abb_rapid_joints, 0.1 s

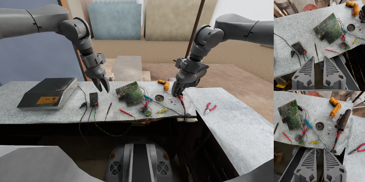R joints 14 -57 -96 -91 158 -70 -62, 277 -225 185, 15 9 -98, 27 -96 -5, 30. L joints -19 57 100 -89 -160 71 62, 278 228 206, 15 -10 -98, -26 -96 5, 41. Base. Camera -231 25 573, 81 0 -59, 0 -100 1
T_ROB_R: MoveAbsJ [14.2,-56.9,-96.1,-90.6,158.0,-69.6,-62.4], vmax, fine, tool0;
T_ROB_R: g_MoveTo 30.2;
T_ROB_L: MoveAbsJ [-18.9,56.6,99.5,-89.0,-160.5,71.2,61.9], vmax, fine, tool0;
T_ROB_L: g_MoveTo 41.5;
Set_base [0.0,0.0,0.0];

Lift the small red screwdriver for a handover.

T_ROB_R: g_MoveTo 29.7;
T_ROB_L: g_MoveTo 41.9;
Set_base [9.2,2.8,-0.1];
